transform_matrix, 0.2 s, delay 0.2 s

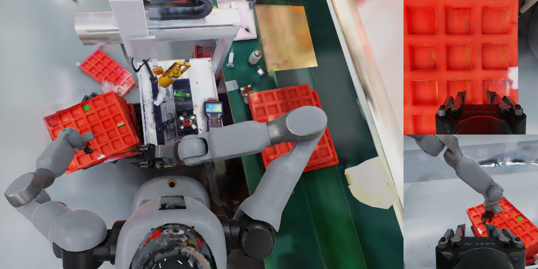R 243 158 246, 0 77 -64, 100 0 0, 40. L 348 478 -238, -1 0 -100, -90 -44 1, 41. Camera 156 4 1161, 19 -14 -97, -2 -99 13
right matrix: 0.005 1.000 -0.001 0.243 0.643 -0.002 0.766 0.158 0.766 -0.004 -0.643 0.246; gripper: 0.040
left matrix: 0.435 -0.900 -0.005 0.348 -0.900 -0.435 -0.004 0.478 0.001 0.006 -1.000 -0.238; gripper: 0.041

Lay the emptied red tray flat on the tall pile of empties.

right matrix: 0.004 1.000 -0.001 0.242 0.643 -0.002 0.766 0.159 0.766 -0.004 -0.643 0.247; gripper: 0.042
left matrix: 0.436 -0.900 -0.005 0.347 -0.900 -0.436 -0.005 0.478 0.002 0.006 -1.000 -0.213; gripper: 0.042
